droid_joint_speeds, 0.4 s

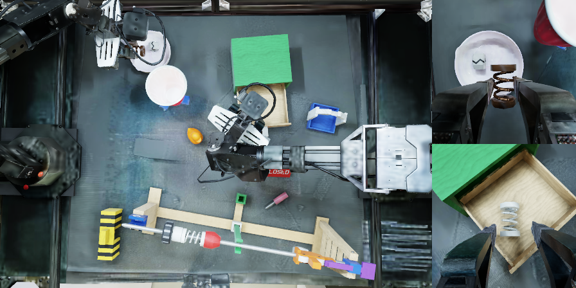R joints -2 28 1 -34 87 135, 127 -94 61, 56 -39 -73, -57 -82 0, 39. L joints 55 4 23 -22 53 69, 280 201 97, -2 -36 -93, -100 5 1, 20. Camera -9 -22 846, 7 2 -100, 1 -100 -2

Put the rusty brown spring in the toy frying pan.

[0.00, 0.00, -0.01, 0.00, 0.00, 0.00, 0.39, -0.03, 0.29, 0.14, -0.17, -0.40, 0.22, 1.00]
